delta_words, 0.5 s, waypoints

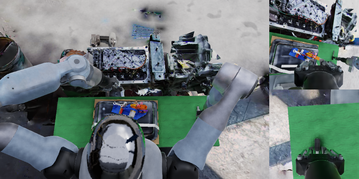R 415 1230 317, 0 100 -4, -100 0 4, 31. L -55 896 372, 49 87 9, 85 -50 16, 21. Camera 1726, 1 92 38, 100 -1 0

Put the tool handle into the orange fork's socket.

R up 8 tipleft 1 close 31 L down 2 open 1
